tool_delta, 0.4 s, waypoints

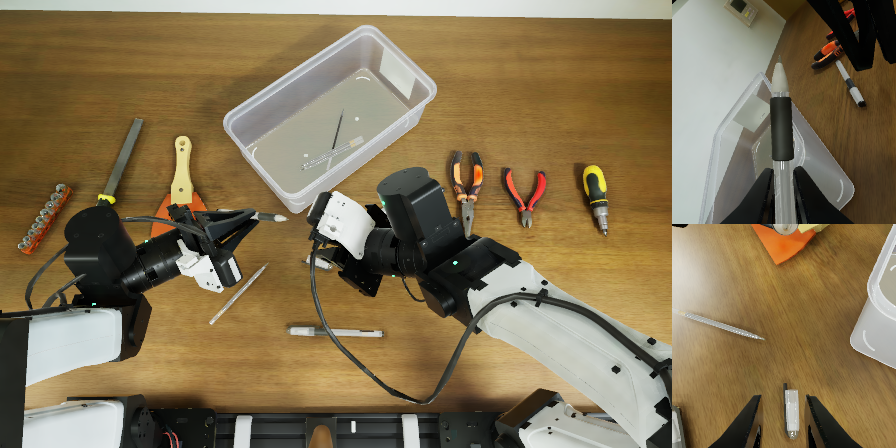R -6 630 205, -71 65 26, 36 3 93, 22. L -110 604 236, 85 15 51, 25 74 -63, 10. Camera 747, 1 93 36, 100 -1 0

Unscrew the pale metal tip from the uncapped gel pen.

R568498473503517514499 L500500500500500500490
